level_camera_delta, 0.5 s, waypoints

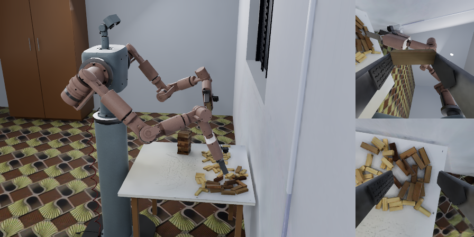R 228 823 1547, 41 91 2, 6 0 -100, 82. L 159 580 1759, -7 19 -98, -16 -97 -17, 66. Camera 946, 0 34 94, 100 0 0

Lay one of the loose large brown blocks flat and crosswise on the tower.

R450558489501524520501 L500500500500500500492
